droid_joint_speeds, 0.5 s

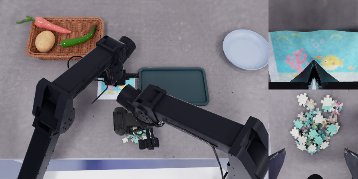R joints 50 102 75 -62 1 -45, 211 -58 62, 0 -1 -100, 100 8 0, 87. L joints -32 140 121 -71 -1 -32, 395 45 14, -1 1 -100, -3 -100 -1, 0. Camera -4 -3 848, 41 -2 -91, -3 -100 1

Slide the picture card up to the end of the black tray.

[0.00, 0.00, 0.00, 0.00, 0.00, 0.00, 0.00, -0.01, -0.09, 0.15, -0.24, 0.00, -0.01, 1.00]
